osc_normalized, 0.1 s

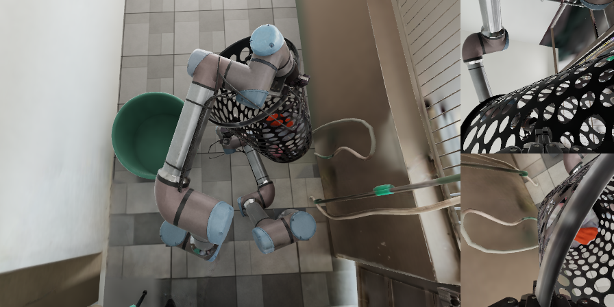R -479 213 930, -8 47 -88, -41 -82 -40, 8. L -495 12 449, 32 26 91, 3 96 -28, 0. Camera -41 -32 1731, -25 1 -97, 4 100 0

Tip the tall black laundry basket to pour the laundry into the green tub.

[-0.036, -0.162, 0.018, 0.044, -0.016, 0.041, 1.00, -0.028, 0.008, -0.021, 0.010, -0.020, -0.004, 0.99]
